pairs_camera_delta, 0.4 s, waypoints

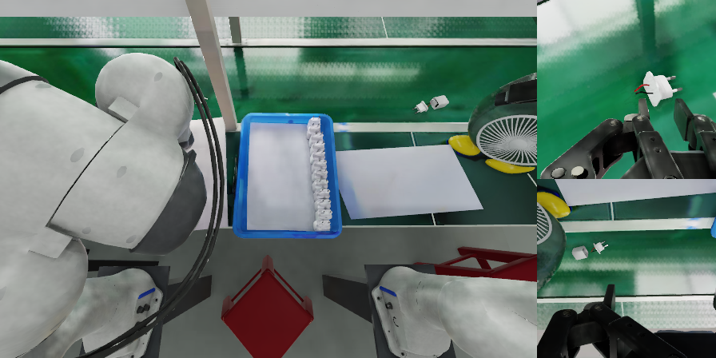R 444 -137 401, -1 -15 99, -100 -2 -1, 87. L -288 -283 811, 21 -41 89, 89 45 0, 29. Camera 725, 0 -34 -94

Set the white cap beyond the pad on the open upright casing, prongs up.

R: grip=+1 | L: position x=+9 y=-15 z=+17 rotation rx=+0.0 ry=+0.0 rz=-0.1
